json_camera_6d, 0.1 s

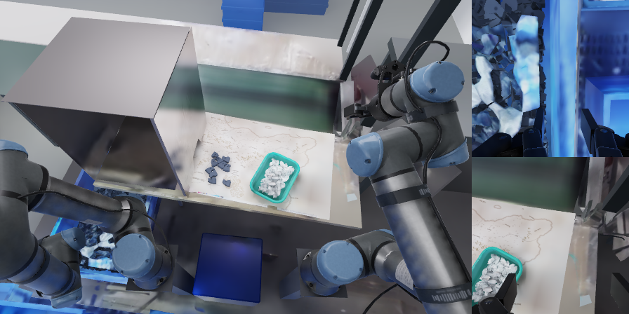R 382 -121 780, 3 5 100, 100 2 -3, 87. L -628 449 1026, 4 53 85, -13 85 -52, 37. Camera 1035, 0 -52 -85
{"right": {"position": [0.382, -0.121, 0.780], "rotation": [0.023, -0.998, 0.052, 0.999, 0.021, -0.034], "gripper": 0.087}, "left": {"position": [-0.628, 0.449, 1.026], "rotation": [0.991, 0.092, -0.098, -0.130, 0.846, -0.517], "gripper": 0.037}}

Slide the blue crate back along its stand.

{"right": {"position": [0.382, -0.121, 0.780], "rotation": [0.023, -0.998, 0.051, 0.999, 0.021, -0.035], "gripper": 0.088}, "left": {"position": [-0.619, 0.428, 0.997], "rotation": [0.988, 0.070, -0.136, -0.131, 0.845, -0.518], "gripper": 0.036}}
